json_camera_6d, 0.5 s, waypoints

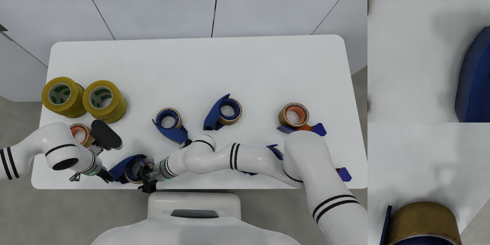R -145 202 776, -57 42 71, 35 90 -25, 15. L -256 164 766, -5 34 94, 75 63 -19, 16. Camera 849, -4 -24 -97
{"right": {"position": [-0.145, 0.202, 0.776], "rotation": [0.742, -0.108, 0.662, 0.353, 0.902, -0.248], "gripper": 0.015}, "left": {"position": [-0.256, 0.164, 0.766], "rotation": [0.660, -0.693, 0.289, 0.749, 0.634, -0.192], "gripper": 0.016}}

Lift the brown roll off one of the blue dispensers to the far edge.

{"right": {"position": [-0.143, 0.201, 0.781], "rotation": [0.737, -0.117, 0.666, 0.363, 0.900, -0.244], "gripper": 0.000}, "left": {"position": [-0.255, 0.168, 0.780], "rotation": [0.659, -0.692, 0.294, 0.750, 0.633, -0.190], "gripper": 0.017}}
